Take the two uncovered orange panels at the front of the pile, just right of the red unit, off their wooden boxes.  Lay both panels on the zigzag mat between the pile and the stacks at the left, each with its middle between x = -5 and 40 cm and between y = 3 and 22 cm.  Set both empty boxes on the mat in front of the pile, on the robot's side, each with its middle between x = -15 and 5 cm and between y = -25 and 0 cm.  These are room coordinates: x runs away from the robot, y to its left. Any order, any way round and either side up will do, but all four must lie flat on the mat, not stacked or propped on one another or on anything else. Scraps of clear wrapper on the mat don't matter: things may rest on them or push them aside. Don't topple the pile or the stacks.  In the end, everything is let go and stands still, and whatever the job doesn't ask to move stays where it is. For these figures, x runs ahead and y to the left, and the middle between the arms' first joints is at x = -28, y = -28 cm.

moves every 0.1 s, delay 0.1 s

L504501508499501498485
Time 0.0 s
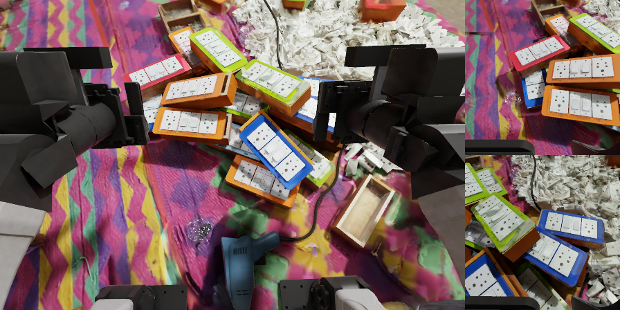C568 R551602309497570572600499504072 L449599305499569573600499502073

L509502515498503496485
L518506532495506492495
L527513543493509488500
L536517554490511484500
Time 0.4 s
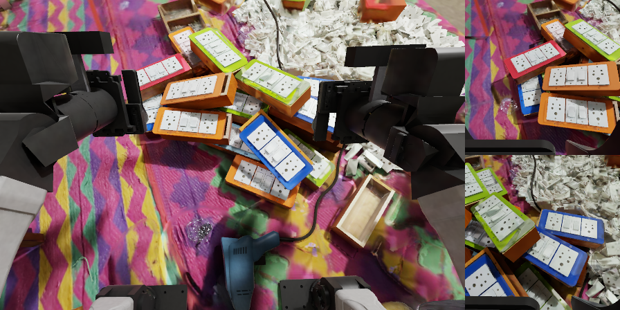C568 R551602309497570572600499504072 L451598312503569572600496500059

L543518559489513481500
L546516560489514480500
L547517556489514479500
L541521546489512482500
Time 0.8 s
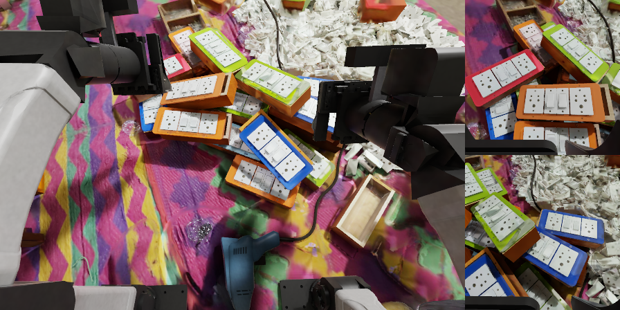C568 R551602309497570572600499504072 L461602334522573564597479489058

L536525537489510484500
L526527521490507489500
L518527511491505493500
L512521502492503496500
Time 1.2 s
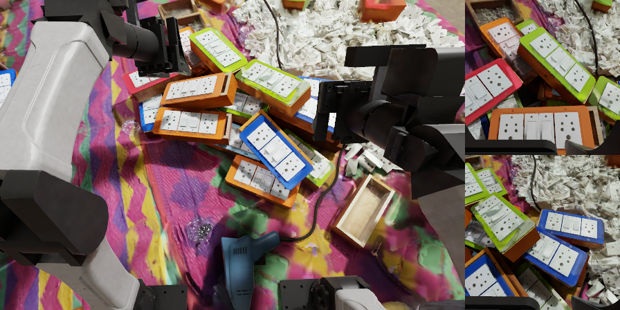C568 R551602309497570572600499504072 L469608346538574556592466483058

L509514500495502497500
L508511499496501498500
L507511498496501498500
L506511499496501498500
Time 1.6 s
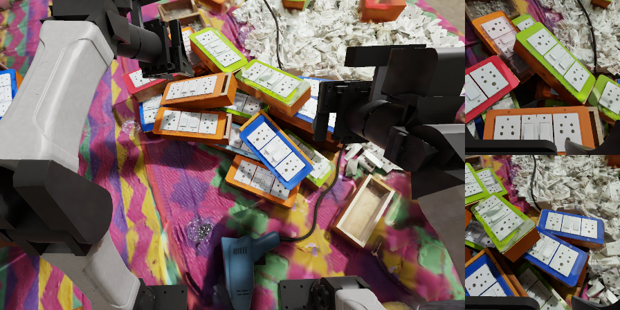C568 R551602309497570572600499504072 L470609347540574554591463483058

L506512498496501499500
L505511499496501499500
L504509499497500499500
L502505499
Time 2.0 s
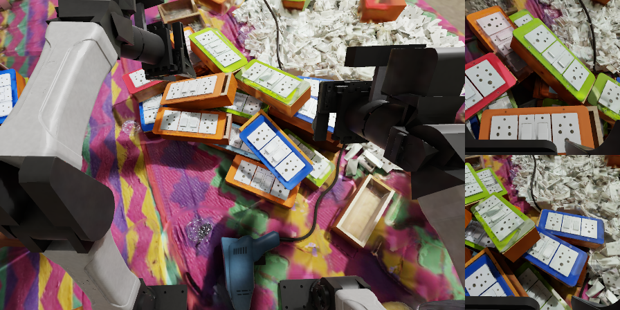C568 R551602309497570572600499504072 L472611347541575552591462483058

hold
hold
hold
L499512498498500500500
L499522496496499500500
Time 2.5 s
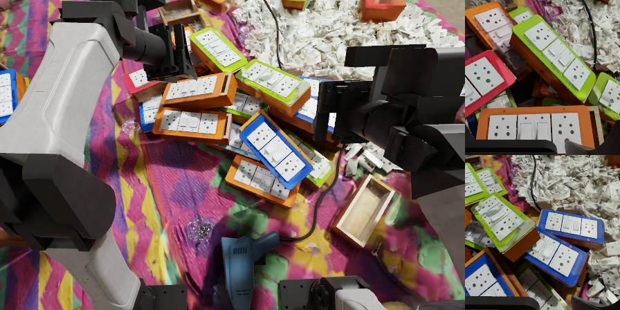C568 R551602309497570572600499504072 L472612347541575551591461484058

L500529495494499500500
L499530495492499500500
L499521498495500501500
L499516498496500501500
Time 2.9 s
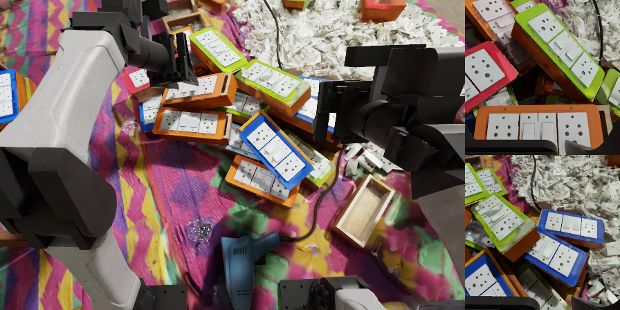C568 R551602309497570572600499504072 L472618346541577548591460486058

L499510498
L499508498
L499508498
L499508498
L499508498
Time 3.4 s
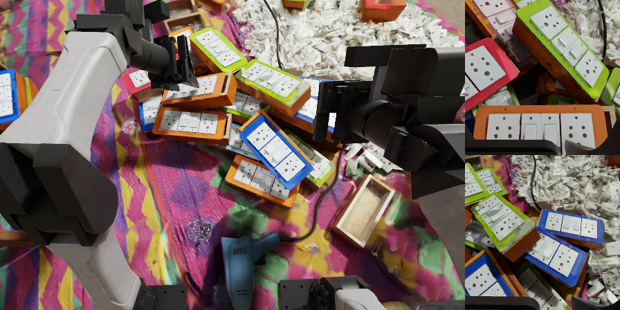C568 R551602309497570572600499504072 L472619346541578547591460486058

L499507498
L499505498
L499503499
L499502499
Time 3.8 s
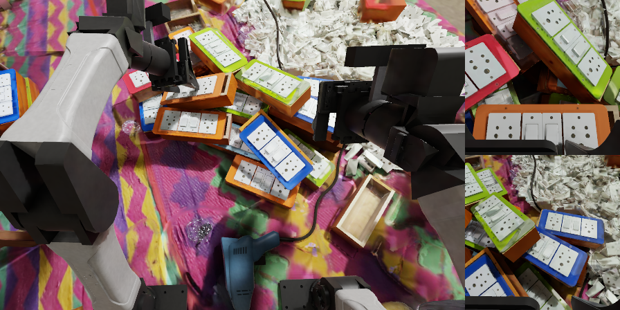C568 R551602309497570572600499504072 L472620346541578546591460487058

L499502499
L499502499
L499502499
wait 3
L500501499500500500460
L500501499500500500460
L501500498500500499460
L500500499500500500462
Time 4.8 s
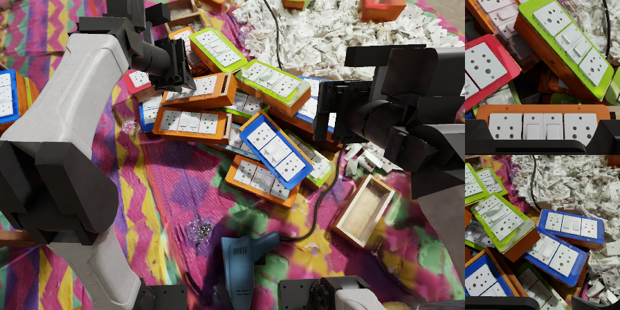C568 R551602309497570572600499504072 L472621346541578547591461487039

L500500499499500500462
L500500499499500500462
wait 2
L500491499502500500490
L500482499504500499490
L500467498507500499490
L500452497511500499490
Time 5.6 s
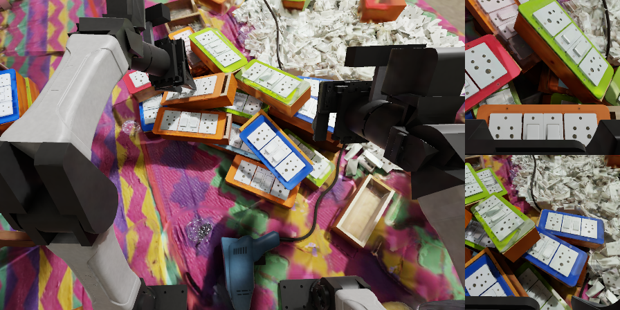C568 R551602309497570572600499504072 L472621346541578547591461487039

L491440495514499501490
L481428496518498502490
L456439494516495506490
L434455492512492509490
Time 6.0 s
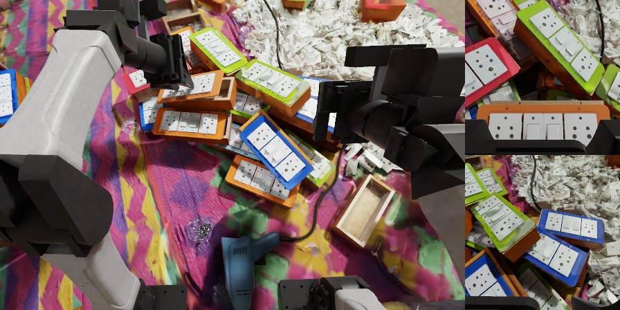C568 R551602309497570572600499504072 L471614343539578549592463485039

L414474491507489512490
L408486490505488513490
L412488489504489514490
L416486489505491515490
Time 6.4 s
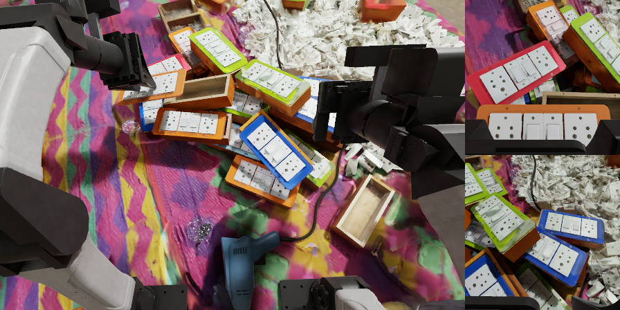C568 R551602309497570572600499504072 L446612339525581552596472497039

L417485490505491515490
L415486490504491515490
L415493490503491515490
L415499494503491516490
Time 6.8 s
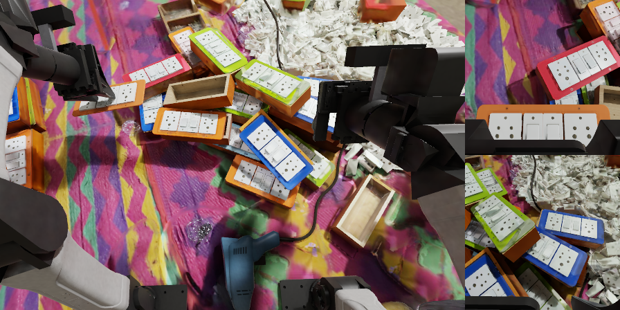C568 R551602309497570572600499504072 L420615333509586551598484509039

L426517498504493515490
L436532500504494513490
L460548497502497508490
L477558496500498505490
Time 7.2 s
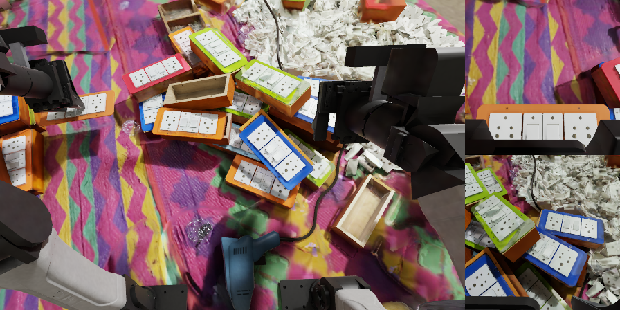C568 R551602309497570572600499504072 L399625332493585552598497518039

L488548499
L491533501
L491513505504500502490
L490502507506500503490
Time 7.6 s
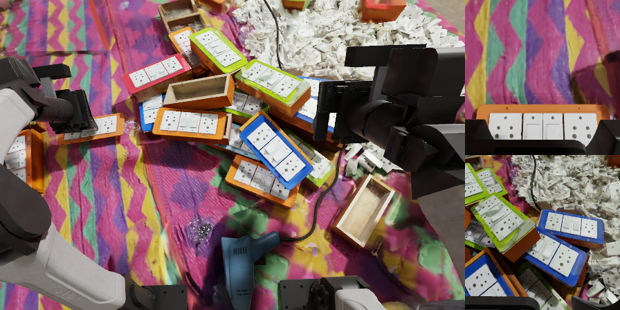C568 R551602309497570572600499504072 L398645329493587548598498518039

L491503506505500502490
L493506504504500501490
L493505502
L494505500
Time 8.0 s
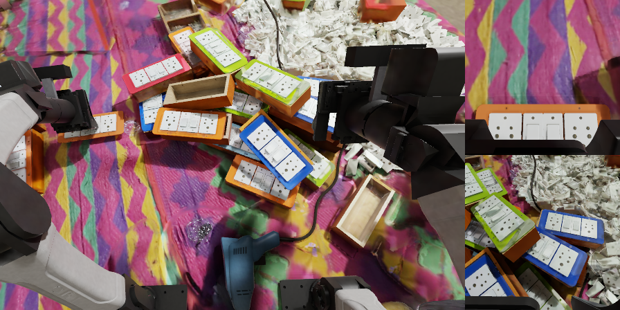C568 R551602309497570572600499504072 L396646331490585552598500518039

L494505499
L494505499
L494505499
L494505499
L494505499
L494505499
L494505499
L494505499
L494505499
L494505499
L494505499
L494505499500499500514
L494505499500499500512
L494505499501499500511
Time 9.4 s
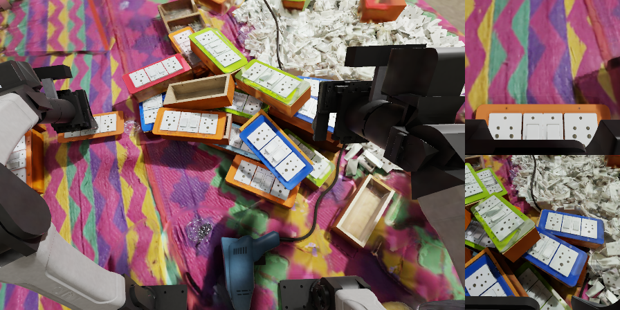C568 R551602309497570572600499504072 L397646331491585552598500518044

L493505499
L494505498
L496505497
L496505497
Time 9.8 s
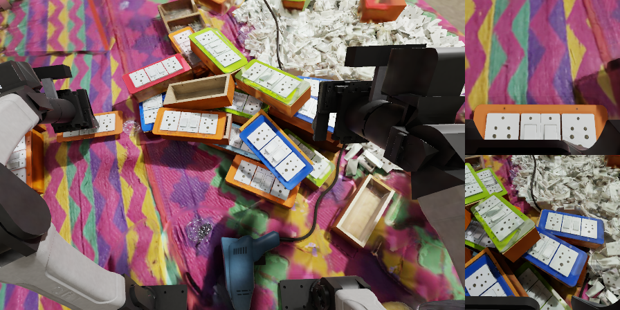C568 R551602309497570572600499504072 L396646332490584553598500518050

L496505497
L495495499501499500500
L494485500503499502500
L500463503506501501500
L507441506507503500500
L524420512508507496500
L535399527513510494500
L552396539518512493500
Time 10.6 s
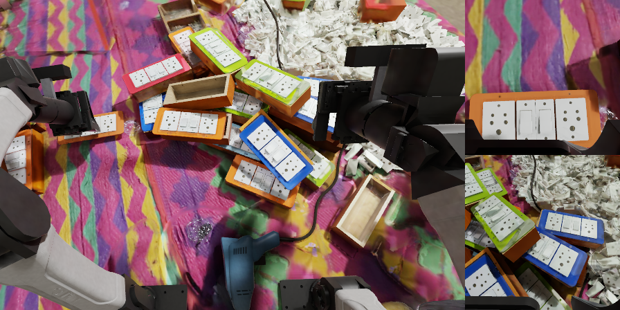C568 R551602309497570572600499504072 L400641327497589546599495516050

L570405543519514490500
L584430538516515487500
L589449533514514486500
L590461529511513485500
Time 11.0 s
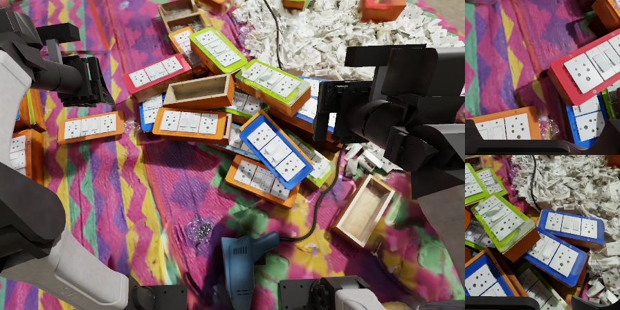C568 R551602309497570572600499504072 L421624338513584552599484500050

L590463528511512484500
L581470528510510485500
L572478528507509485500
L548489521504505488500
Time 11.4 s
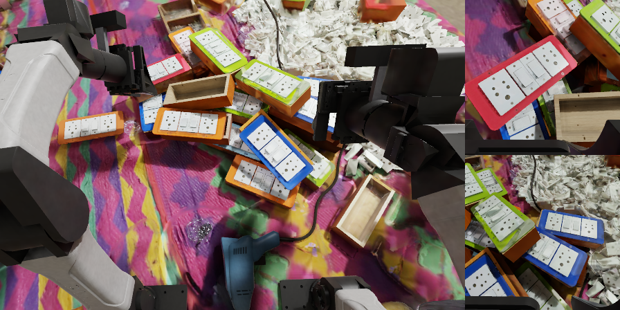C568 R551602309497570572600499504072 L448622344532579552595471486050

L529496517502502491500
L514490512503500494500
L507482511505500496500
L505476511507500497500
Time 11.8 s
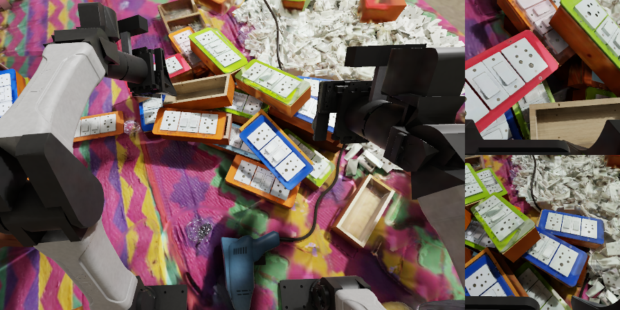C568 R551602309497570572600499504072 L457627346539579547592464485050

L504474511507500498500
L504475511507500498500
L504474512507500498500
L504478509506500498500
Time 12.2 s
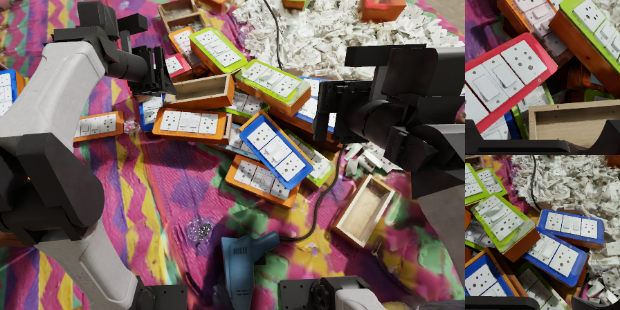C568 R551602309497570572600499504072 L457625347539578548592463484050

L503486505504501499500
L503493501
L502493501
L501494500
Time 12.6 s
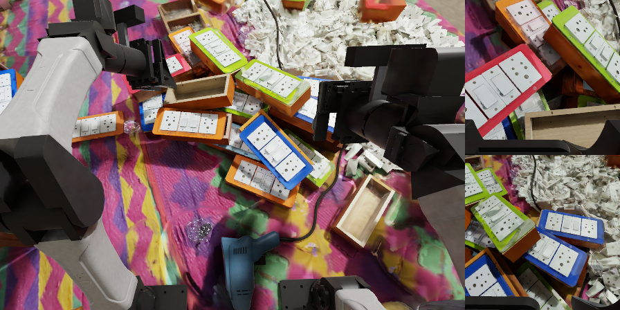C568 R551602309497570572600499504072 L458622349541576551591462483050

L501495500
L501497499
L501497499
L501497499
L500497499
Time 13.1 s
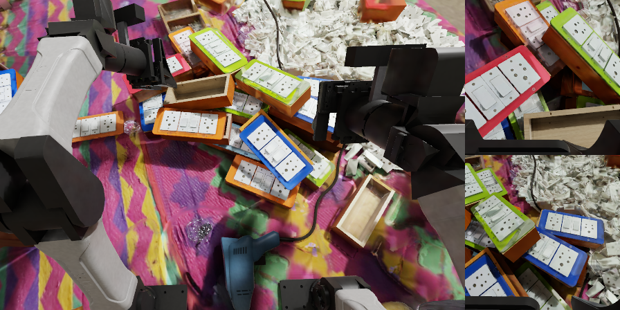C568 R551602309497570572600499504072 L458622349541576551591462483050

L499497499
L499497499
L499497499
L499497500
L499498499
hold
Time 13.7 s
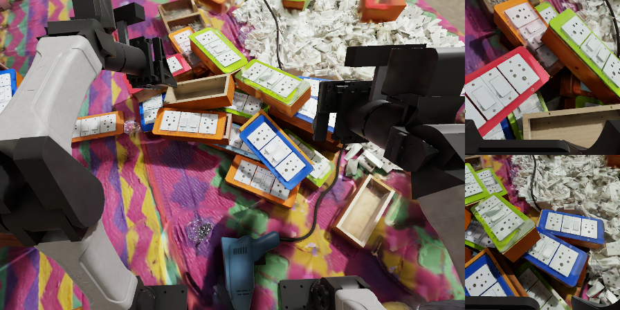C568 R551602309497570572600499504072 L458621349541575551591463482050

hold
hold
L499502500
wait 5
L498508502497497502484
L495514505495495504484
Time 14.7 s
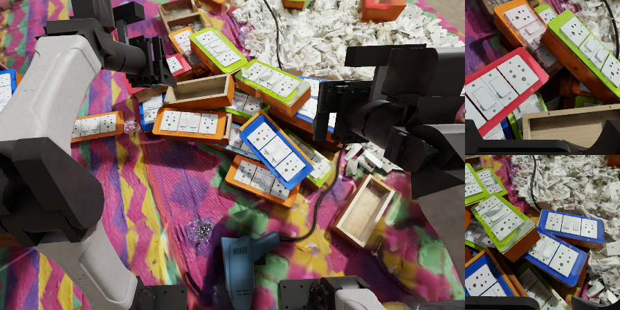C568 R551602309497570572600499504072 L458621349541575552591463482050

L495527506492494505500
L496540508490495505500
L498550504487496503500
L499551501487497501500
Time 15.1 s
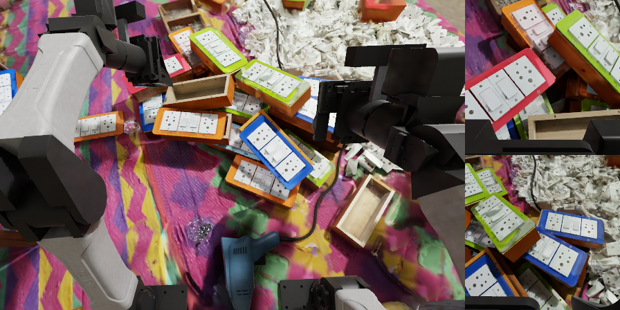C568 R551602309497570572600499504072 L457623350536579550593466486034

L499536501491497501500
L500522502495498500500
L501514502496498500500
L501514502496498500500
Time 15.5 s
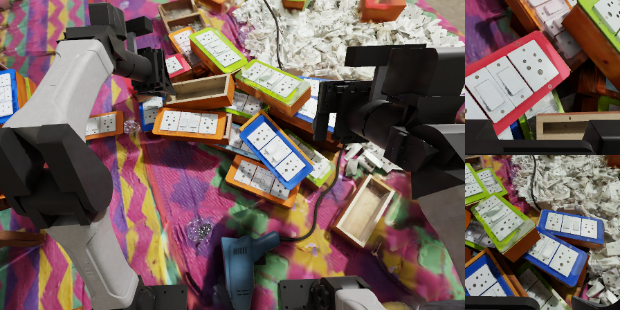C568 R551602309497570572600499504072 L457631350535582545593466489034

L501514502497498500500
L501515502496498500500
L501515501496499500500
L501512501
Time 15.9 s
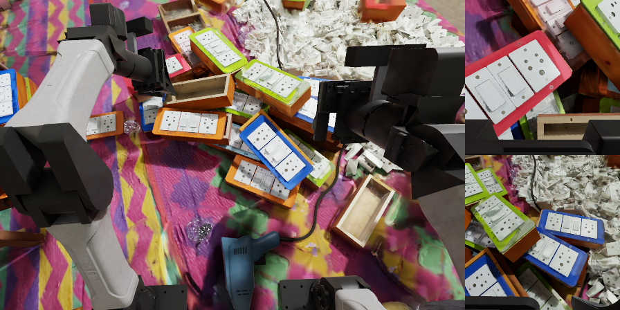C568 R551602309497570572600499504072 L457632350535583544594466490034

L501505500
hold
L500497500
hold
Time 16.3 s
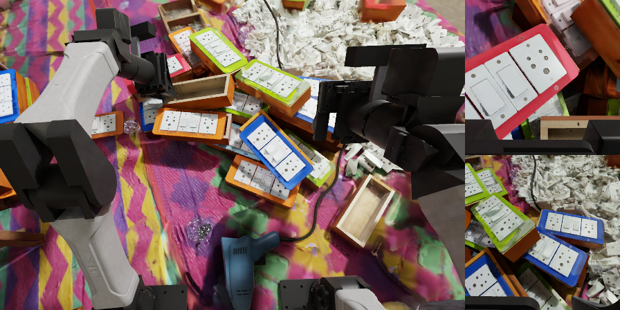C568 R551602309497570572600499504072 L457635350534584543594466492034

hold
hold
L500499500501500500466
L500499500501500500466
L500499500501500500481
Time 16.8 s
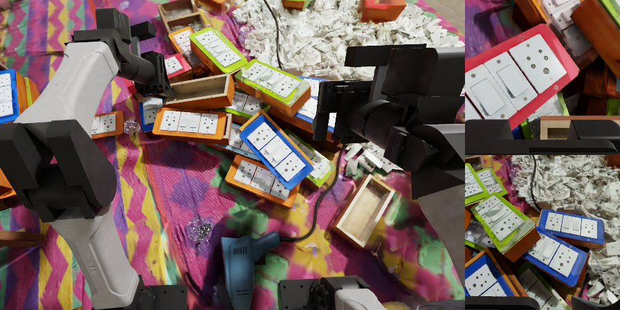C568 R551602309497570572600499504072 L457635350534584543594466492012

L500499500501500500494
L500499500500500500494
L500499500500500500494
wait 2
L500490501503500500494
L500481501505500500494
L500466503508500501494
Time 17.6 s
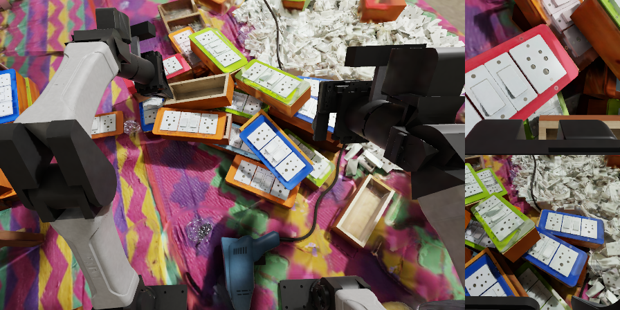C568 R551602309497569572600499504072 L457635350534584543594466492006

L500451503511500501494
L501437504514500501494
L501429505516500500494
L495435489514500502494
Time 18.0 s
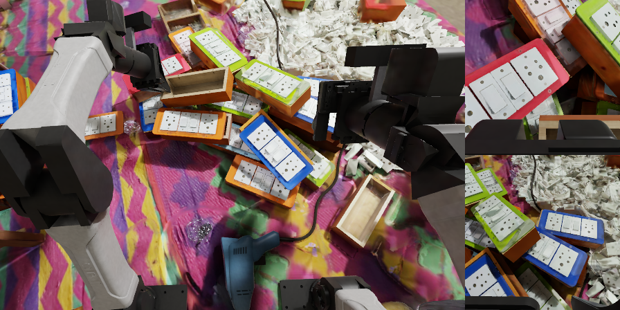C568 R551602309497569572600499504072 L456627351533581549594468490006

L489445472511500504494
L480466448506499506494
L473486436502498508494
L465500428499497509494
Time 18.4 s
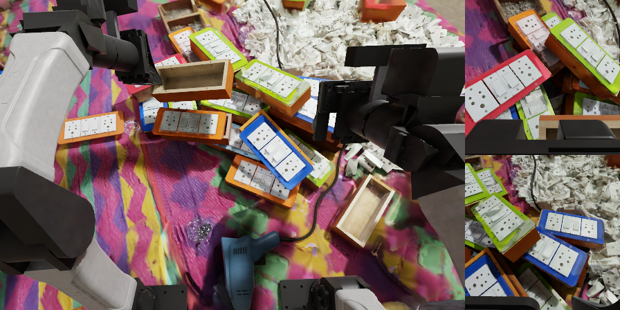C568 R551602309497569572600499504072 L455612341530577556595473487006

L461504427498496510494
L461503427499497510494
L464501427500498510494
L465502425499498510494
